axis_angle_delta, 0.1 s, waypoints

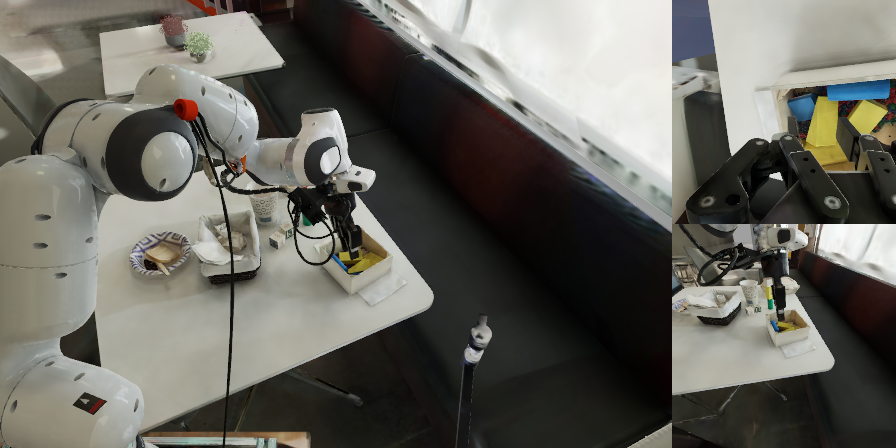R 484 -396 98, -27 -20 -94, 86 40 -33, 41. Camera -242 -365 904, 71 0 -70, 1 -100 0

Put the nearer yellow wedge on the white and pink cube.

position: 0.2 -0.4 0.1; rotation: 0.21 -0.08 -0.97 0.9; gripper: 4.1
